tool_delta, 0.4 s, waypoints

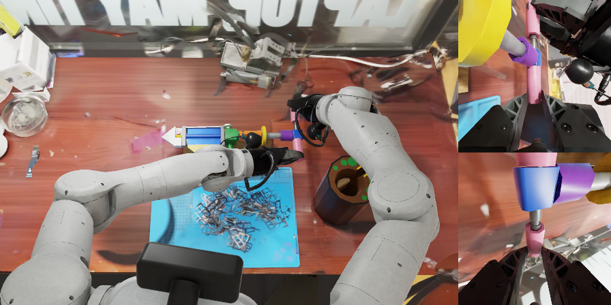R 188 1039 619, -35 78 52, -91 -40 -2, 24. L 186 1045 468, 88 38 28, 40 -91 -3, 24. Camera 1121, 0 91 42, 100 0 0

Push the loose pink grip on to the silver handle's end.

R505500497500500500476 L500500500500500500476
